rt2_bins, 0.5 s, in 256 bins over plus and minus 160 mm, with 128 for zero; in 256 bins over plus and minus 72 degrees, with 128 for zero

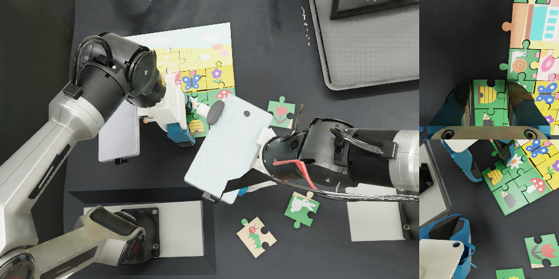R 91 67 35, 12 51 -85, 84 -50 -19, 0. L 197 139 19, 0 0 -100, 100 -1 0, 51. Camera 1 0 703, 23 14 -96, -9 -98 -16

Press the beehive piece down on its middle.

0 128 128 128 128 128 128 255 148 145 155 119 115 142 157
